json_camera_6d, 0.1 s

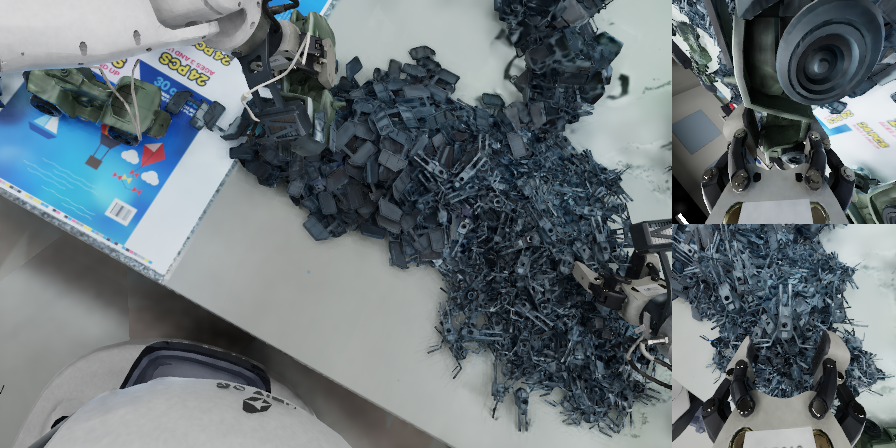R 375 58 850, -26 -46 85, 96 -8 25, 82. L -35 -199 813, 46 17 87, -89 9 45, 62. Camera 882, 22 -23 -95
{"right": {"position": [0.375, 0.058, 0.850], "rotation": [0.046, -0.885, -0.464, 0.965, -0.081, 0.251], "gripper": 0.082}, "left": {"position": [-0.035, -0.199, 0.813], "rotation": [0.004, 0.981, -0.193, -0.887, 0.093, 0.453], "gripper": 0.062}}

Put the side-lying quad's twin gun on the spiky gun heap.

{"right": {"position": [0.375, 0.058, 0.851], "rotation": [0.042, -0.886, -0.462, 0.966, -0.083, 0.245], "gripper": 0.097}, "left": {"position": [-0.035, -0.199, 0.813], "rotation": [0.005, 0.981, -0.192, -0.887, 0.093, 0.452], "gripper": 0.022}}
